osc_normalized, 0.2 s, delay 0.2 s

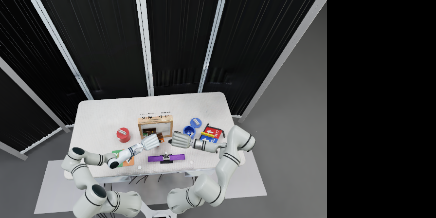R 347 -136 171, 29 18 -94, 5 98 21, 35, tips -17 94 113, -33 125 135, -29 87 77, -41 86 60, -60 81 54. L 382 3 99, 30 -13 -95, 14 -97 18, 7, tips 14 97 103, 40 106 133, 36 84 80, 49 85 63, 64 81 53. Camera -121 -46 1233, 55 -2 -83, -6 -100 -1

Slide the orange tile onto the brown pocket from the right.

[0.010, -0.098, -0.006, -0.057, -0.106, 0.087, 0.23, 0.000, 0.000, 0.000, 0.000, 0.000, 0.000, 0.000, 0.000, 0.000, 0.000, 0.000, 0.000, 0.000, 0.000, 0.000, 0.042, -0.059, -0.039, 0.062, -0.139, -0.051, 1.00, 0.000, 0.000, 0.000, 0.000, 0.000, 0.000, 0.000, 0.000, 0.000, 0.000, 0.000, 0.000, 0.000, 0.000, 0.000]
